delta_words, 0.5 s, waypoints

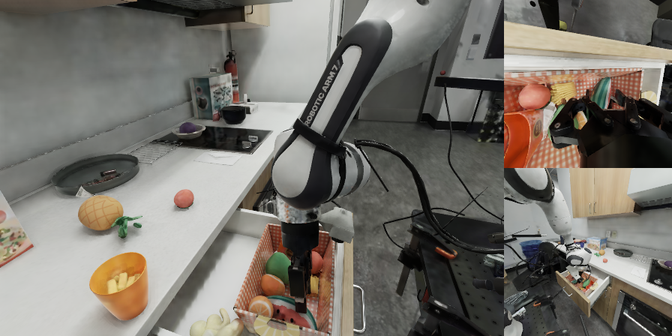R 86 472 340, 3 92 -39, -32 -36 -88, 63. Camera 577, -2 44 90, 100 4 0

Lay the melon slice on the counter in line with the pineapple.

R left 6 down 34 near 18 tipnear 1 cw 1 close 1
